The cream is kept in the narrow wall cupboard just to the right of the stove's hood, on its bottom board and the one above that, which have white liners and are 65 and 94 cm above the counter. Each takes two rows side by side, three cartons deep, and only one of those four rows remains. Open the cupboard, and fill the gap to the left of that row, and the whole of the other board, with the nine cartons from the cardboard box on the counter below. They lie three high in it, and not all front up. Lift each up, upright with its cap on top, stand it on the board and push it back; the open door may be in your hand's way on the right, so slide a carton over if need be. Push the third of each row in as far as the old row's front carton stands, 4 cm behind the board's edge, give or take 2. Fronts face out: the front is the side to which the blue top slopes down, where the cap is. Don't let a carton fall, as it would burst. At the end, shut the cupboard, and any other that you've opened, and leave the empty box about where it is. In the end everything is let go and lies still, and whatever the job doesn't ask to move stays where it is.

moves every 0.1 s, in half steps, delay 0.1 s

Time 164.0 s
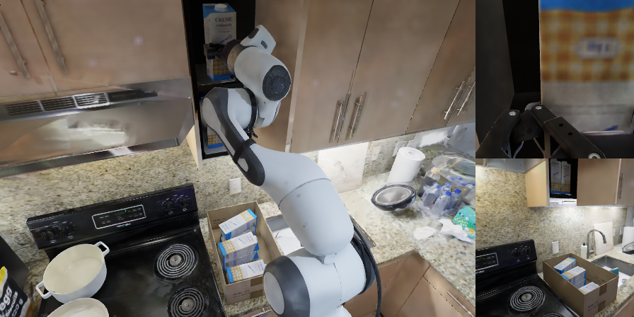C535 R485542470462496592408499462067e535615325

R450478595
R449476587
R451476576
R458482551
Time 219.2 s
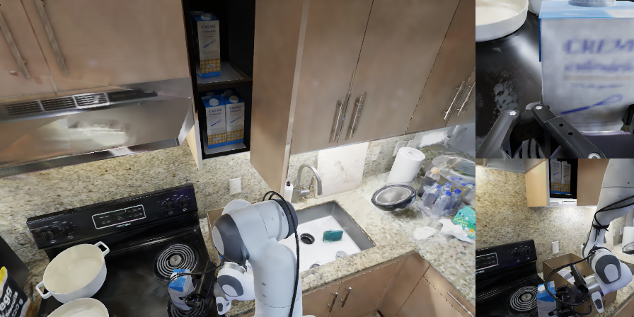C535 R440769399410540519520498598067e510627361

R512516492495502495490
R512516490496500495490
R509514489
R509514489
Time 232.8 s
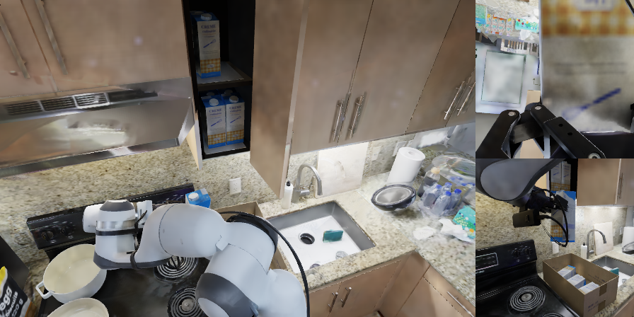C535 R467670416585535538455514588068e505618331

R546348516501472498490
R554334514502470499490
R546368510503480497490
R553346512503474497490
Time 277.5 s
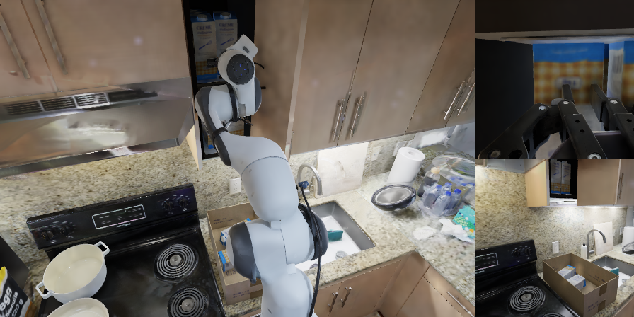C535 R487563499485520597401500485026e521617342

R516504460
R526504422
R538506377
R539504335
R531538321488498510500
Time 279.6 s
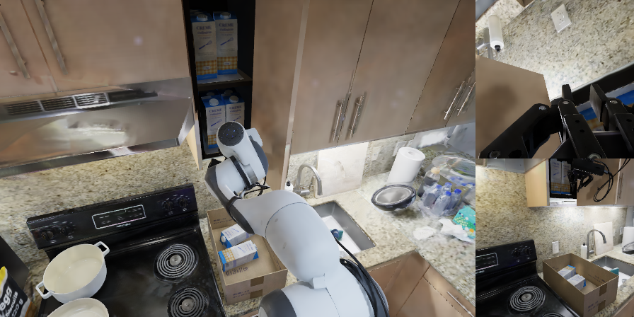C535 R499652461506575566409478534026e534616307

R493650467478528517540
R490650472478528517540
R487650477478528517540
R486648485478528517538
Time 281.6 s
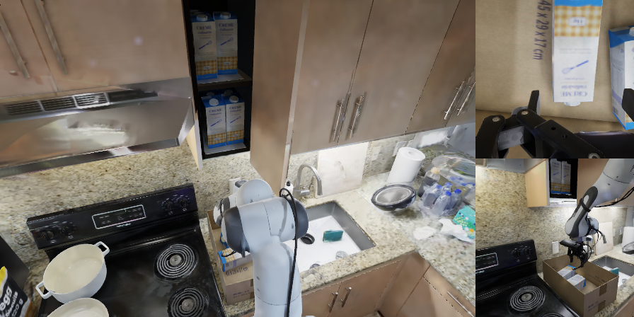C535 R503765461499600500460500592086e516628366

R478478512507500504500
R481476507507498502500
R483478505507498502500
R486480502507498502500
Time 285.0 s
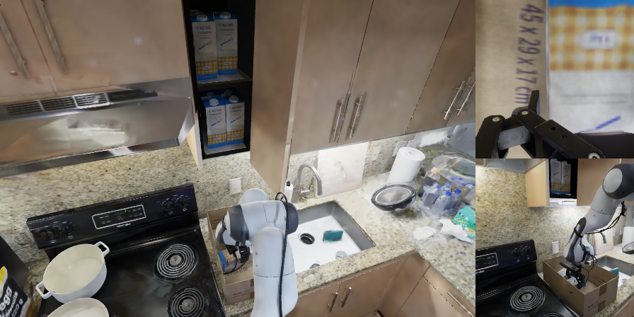C535 R499802462488599498460497592086e517650388

R497518511
R496518509
R498518507
R499514504
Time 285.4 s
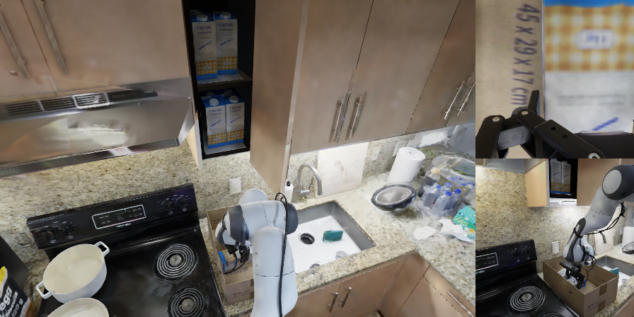C535 R499803462487599498460497592086e517652389

R499508502
hold
hold
R499496498
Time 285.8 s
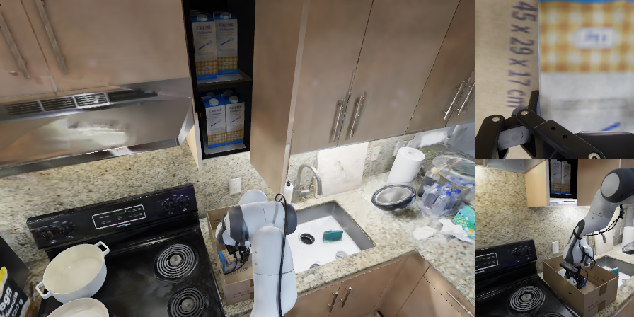C535 R499805463487599498460497592086e517653390

R501496498
R501496496
R501496496
R501496496
R501496496
R501496496
R501496496
R501496496
R501496496
R501496496
R501496496
R501496496
R501496496
R501498496
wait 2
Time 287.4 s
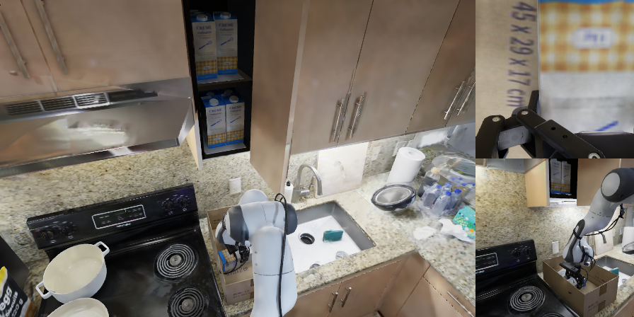C535 R499804463487599498460497592086e517653389

hold
R500500500500500500460
R500500500500500500460
R500500500500500500460
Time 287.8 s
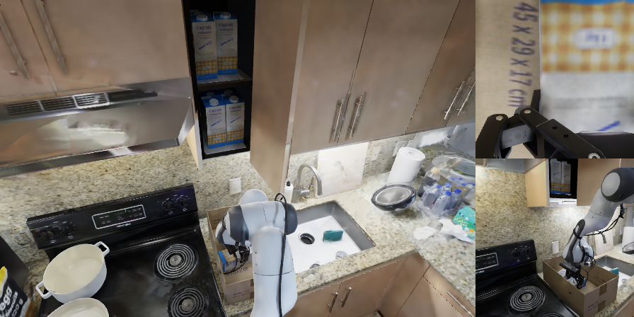C535 R499804463487599497460497592073e517653389

R501500502500500500460
R500502500500500500460
R500502500500500500460
R500504500500500500460
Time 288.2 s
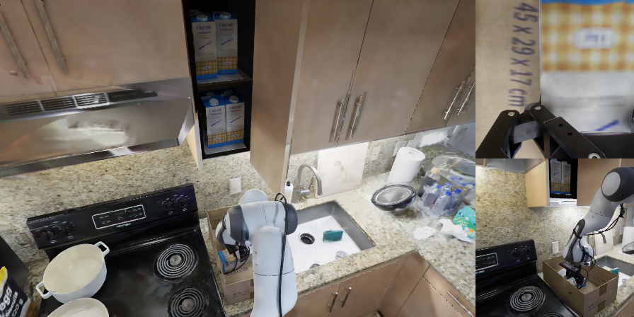C535 R499804463487599497460497592068e517652389

R500504500500500500460
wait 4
R500476500
R500448500
R500448500
R500450500
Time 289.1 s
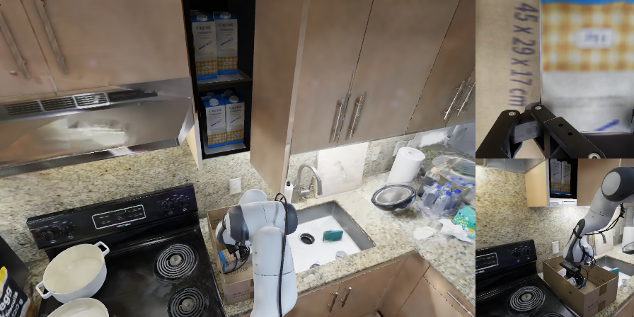C535 R499803462487599497460498592067e517652389

R499452504
R500456508
R501460510
R501470510
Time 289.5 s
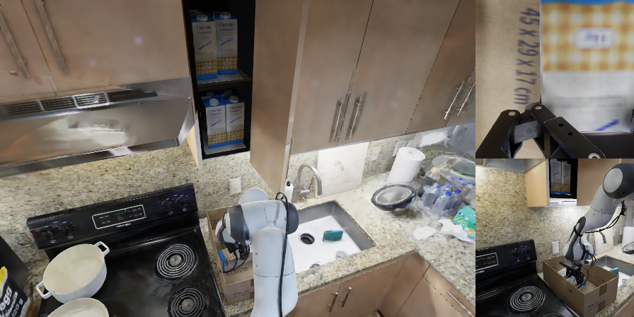C535 R498799462487599496460498592067e518649387

R502484506
hold
R502506499
R500510500
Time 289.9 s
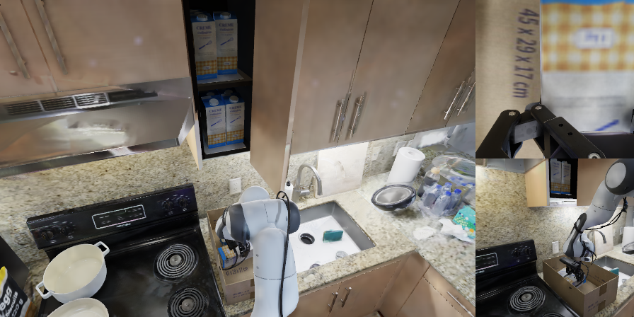C535 R499796462487599497460497592067e518647386

R499508504
R498506507
R498506507
R498506507
R503486510
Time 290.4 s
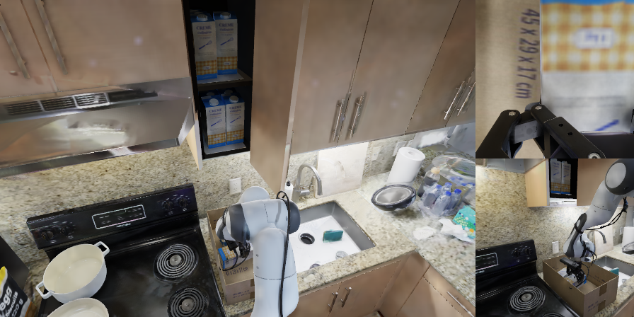C535 R499797462487599497460498592067e518647385

R509466510
R511426511
R513388509
R511350501501500498490
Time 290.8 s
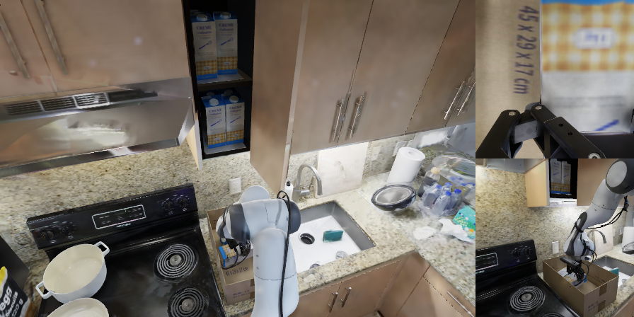C535 R500792464487599498461497592067e518644383

R507326494505500495490
R502316479509496489490
R497318466515492486490
R482326451517486485490
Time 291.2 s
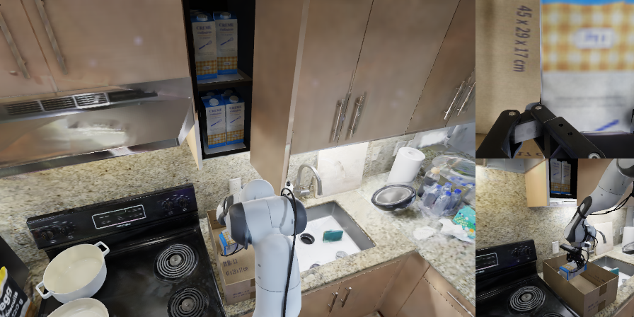C535 R501767467491600502459494591067e519632371

R474332443517484485490
R473334441518480489490
R478332444520478490490
R486330448521476494490
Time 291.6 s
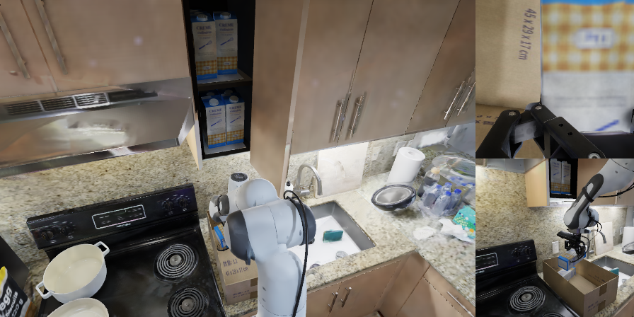C535 R496744461497599510450490586067e519621352

R490328451523474494490
R493328452525472493490
R491328453525470493490
R489328453527468492490
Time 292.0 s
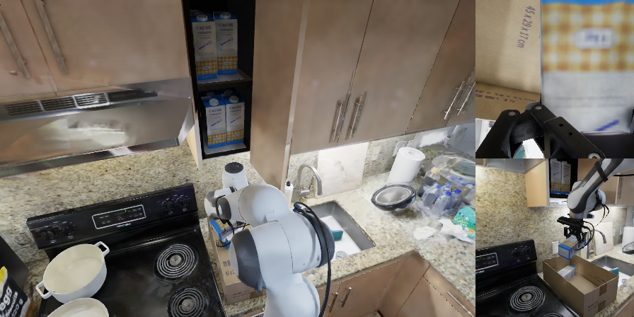C535 R494720455499598521442483579067e523615333

R487326454529466492490
R486326456531466491490
R486326456532466489490
R484324459534466486490
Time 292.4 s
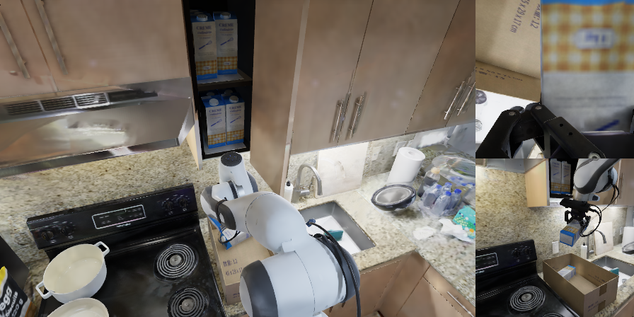C535 R492696448499595533431476569067e529615314

R485324463534466486490
R486322471536468486490
R488320480536468486490
R494314493537468483490
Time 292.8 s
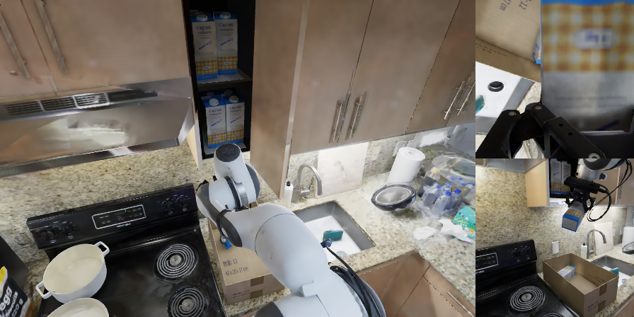C535 R491673441499589546422470556067e533617299

R496310507539468483490
R496354516529476486490
R496354522529476486490e494504487
R495346528531474483490
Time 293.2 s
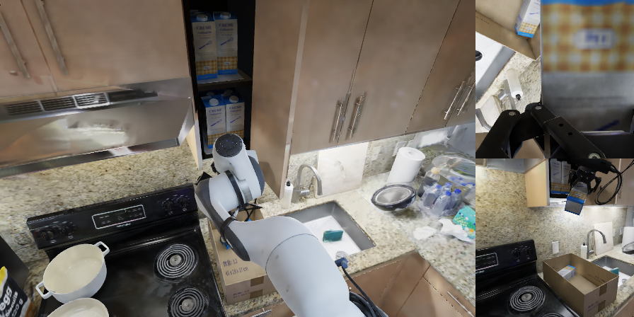C535 R492653439498581558416467543067e536620291

R498322536536472480490
R499352534531478483490
R501344535533480483490
R504338538534478480490
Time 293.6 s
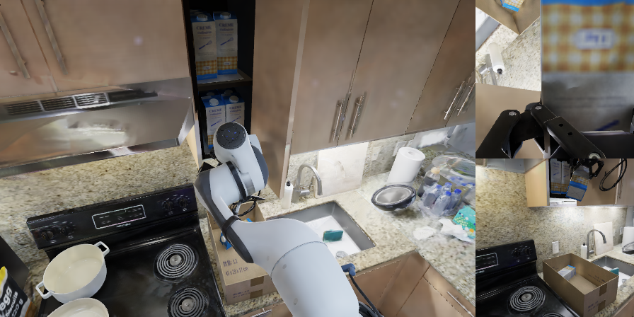C535 R493635440497574568411467532067e537621289

R506318544538476479490
R503350541533480483490
R500342546534480482490
R497332549538478479490
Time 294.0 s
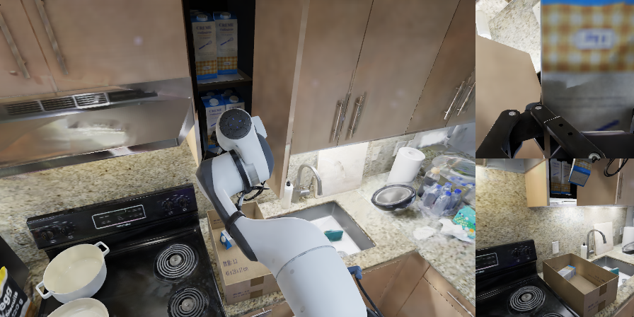C535 R495618441497565576407470522067e538621289

R491360548533480483490
R490344555534478482490
R488332561538476481490
R484358561534478482490
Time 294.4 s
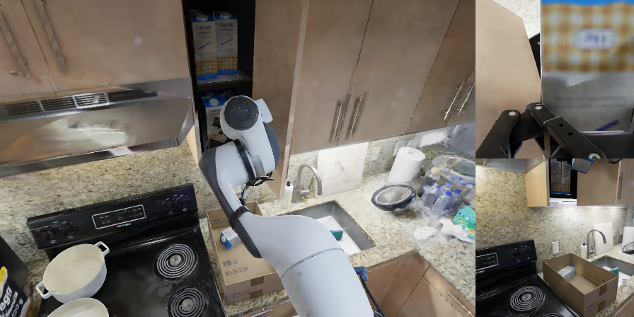C535 R498601442496557582404474513067e538621290

R485344564538478481490
R486330568542478478490
R482356563534482482490
R483344571538482481490
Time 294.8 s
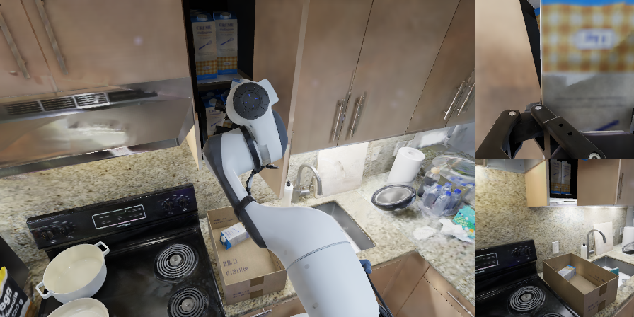C535 R500585446493546588402478504067e539620293

R483332580542480478490
R479358574536482480490
R482346584540484479490
R482334592544484477490
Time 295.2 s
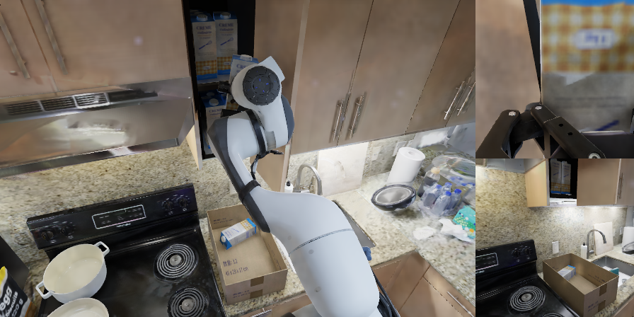C535 R502570450491536593401484496067e539618300

R477360581538486481490
R479348587542486478490
R476336592545484477490
R472360578540486480490
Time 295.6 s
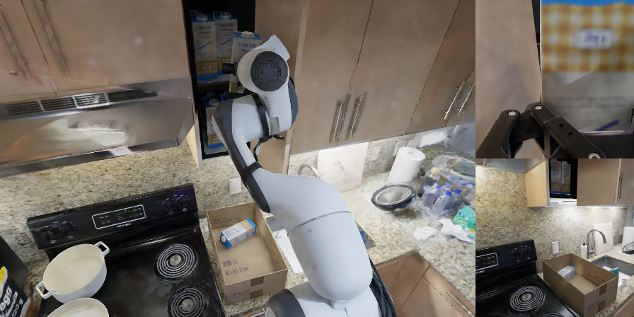C535 R504555458489524596401491491067e537616308

R468392563533488485490
R462426548523492487490
R458442537520492488490
R461448530518492491490
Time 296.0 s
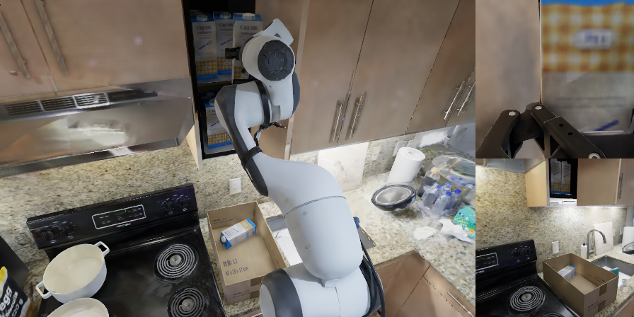C535 R505547462488519597401495489067e536615314

R462452527518492491490
R468458526517494493490
R477468523511496495490
R488480516507498496490
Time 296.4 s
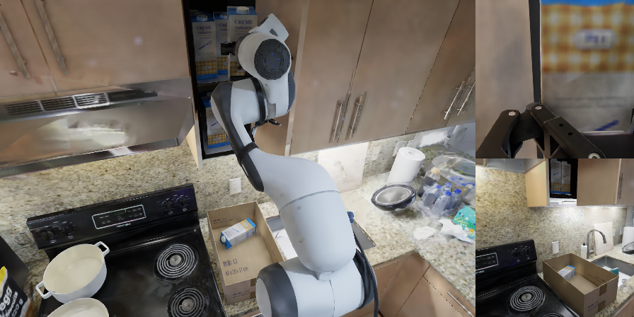C535 R501542465485513598401499485067e534614318

R498488507
R502494499
R505500495
R505502495
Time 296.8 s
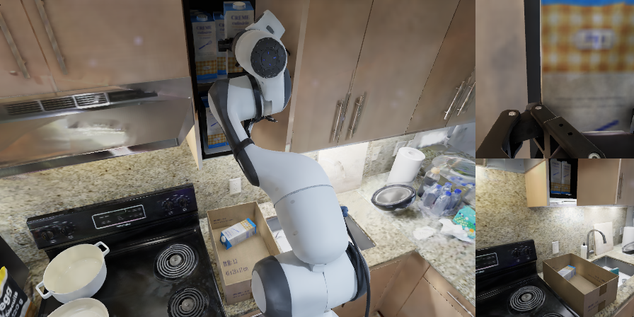C535 R500540466485511598401500485067e533614320

R503506495
R501506496
R498508494
R498506494
R490506524
R481504551
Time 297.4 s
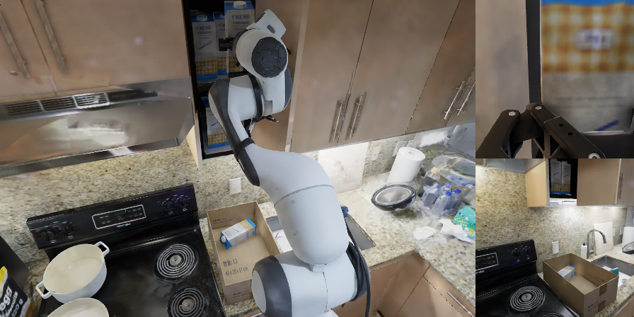C535 R500540466485511598401500485067e532614322

R473502576
R469498596
R465494605
R466488603
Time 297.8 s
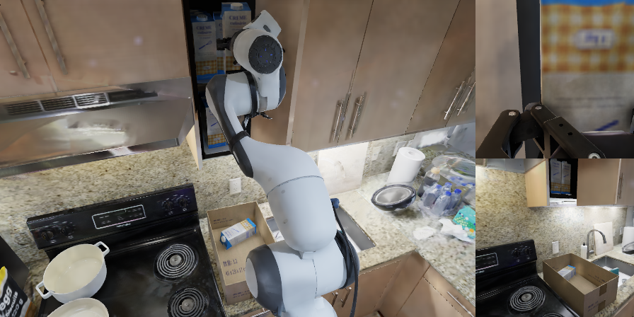C535 R497542477483512598401499483067e528615330

R468486594
R474486584
R483496559
R494506539
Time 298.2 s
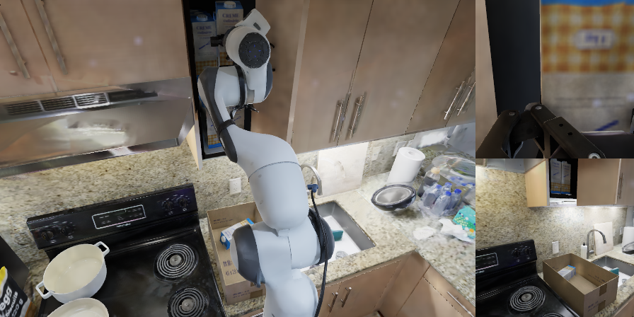C535 R491542489483511598401500483067e522617342

R507520519
R516530506
R517526501
R516534500
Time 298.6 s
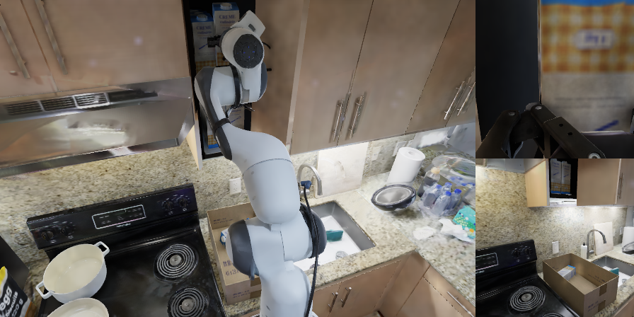C535 R490544492483511598401501483067e520618345

R517536493
R516538491
R512540490495504504490
R510540491495504504490
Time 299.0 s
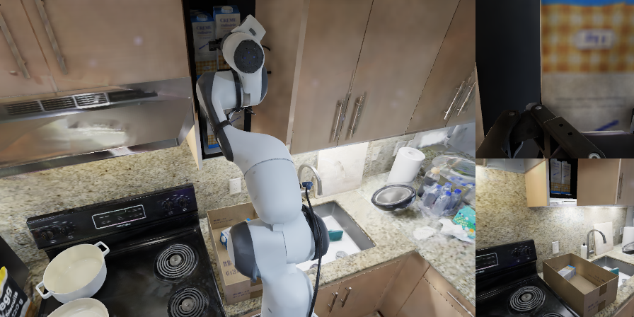C535 R491547492484510598401502484067e521617343

R511536489495502504490
R509534489
R509534487
R509530489
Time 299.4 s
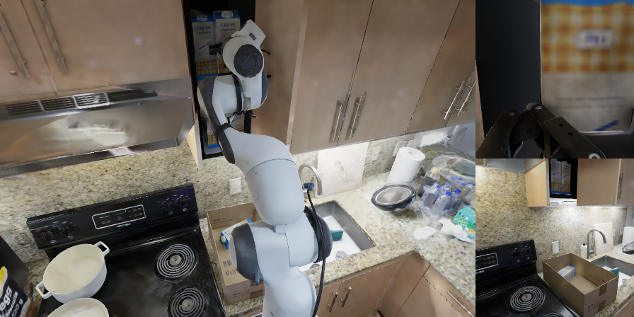C535 R491549492484511598401501484067e522617341

R511526489
R511520489
R511518489
R512514490
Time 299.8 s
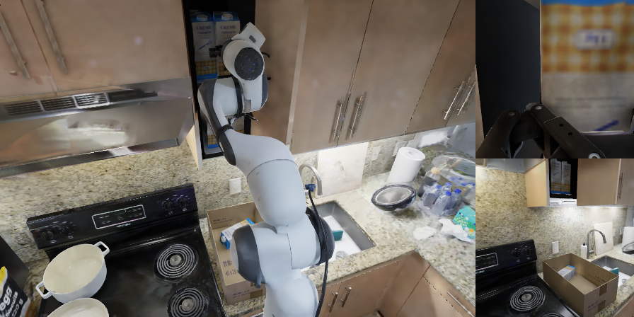C535 R490551492484511598401501483067e523616340

R512514490
R510512491
R509510493
R505510496
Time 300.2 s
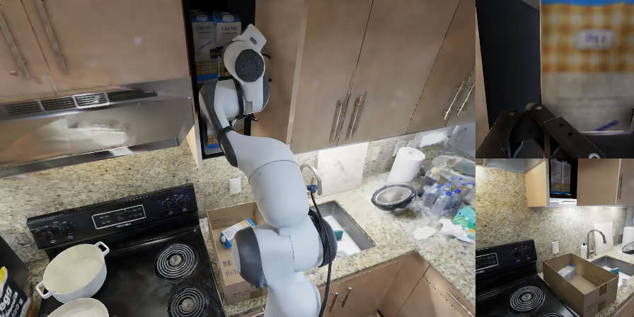C535 R492551491484511598401500484067e524616338

R502508501
R499508504
R500508506
R500508506
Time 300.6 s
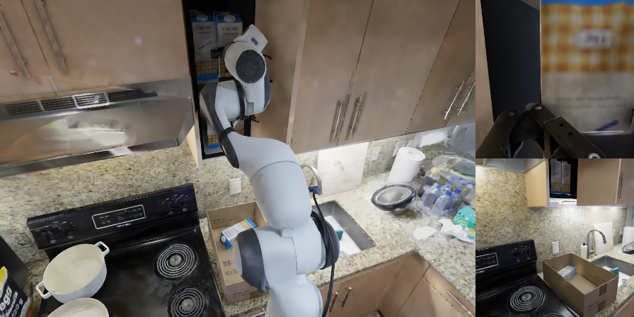C535 R492552490484511598401500484067e524616337

R499508504498502501514
R499508504498502501512
R503514474498502501512
R508522446498500501505
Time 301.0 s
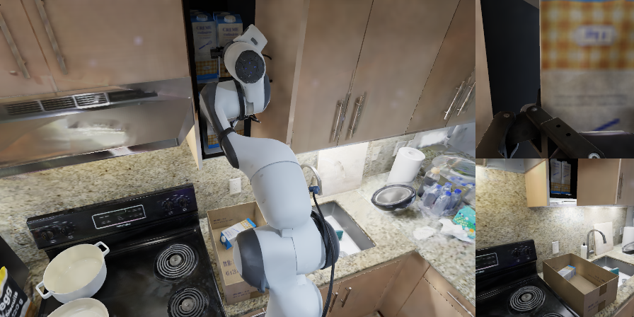C535 R492550490485510598401500485080e525615336

R506530448
R508540433494498500500
R511548422494498500500
R509548437494498500500
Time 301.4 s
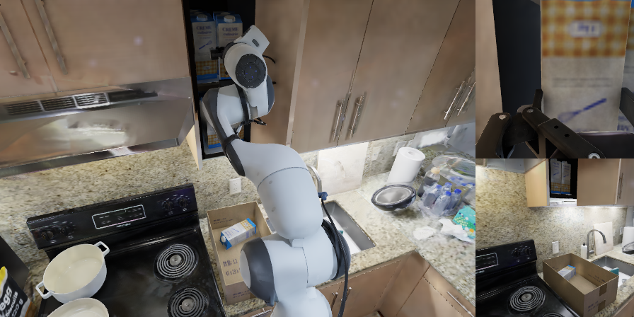C535 R493550480486509599401500486079e529614328

R508570454492498500500
R505590474492500500500
R504592491494500500460
R504584501494500502460
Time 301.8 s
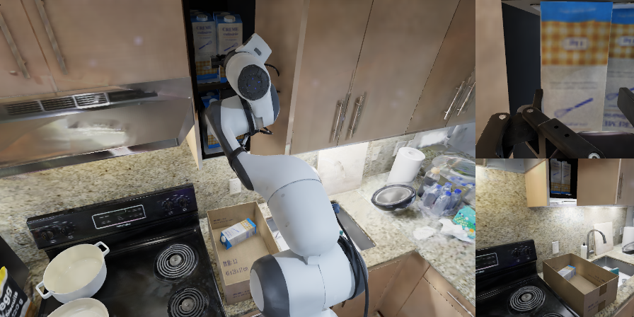C535 R493556474485509598401501485075e532614320

R505562509494500502460
R506544515494500502461
R506530521494500502471
R504524530494502502481
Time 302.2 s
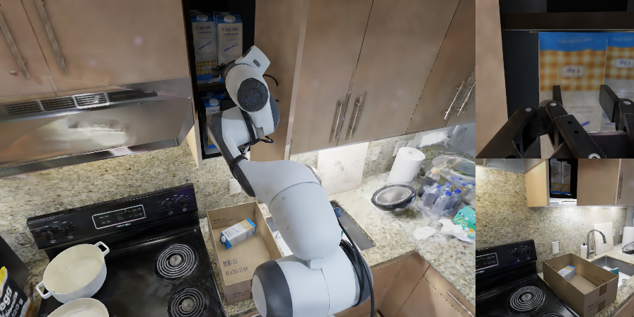C535 R493561475485510598401501484035e533614318

R500522546496502501491
R498520561
R494516576
R491510588
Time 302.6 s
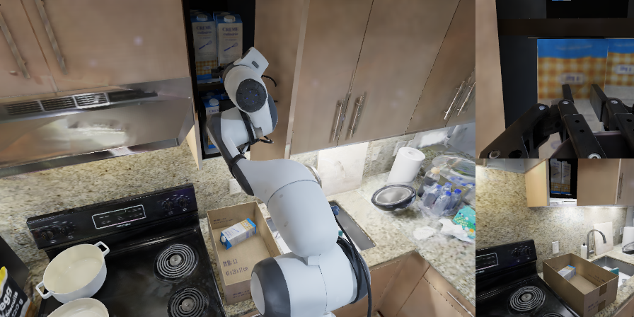C535 R492563478485510598401501485026e532614321

R485508596
R483510596
R484512583
R483512580
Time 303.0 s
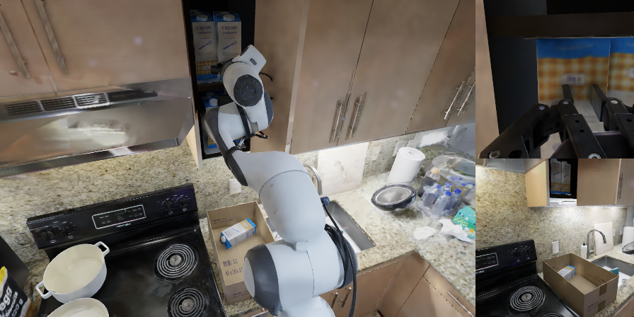C535 R491562486485510598401498486026e528614328

R484514575
R484516571495498495500
R483516565495498495500
R485518556495500495500
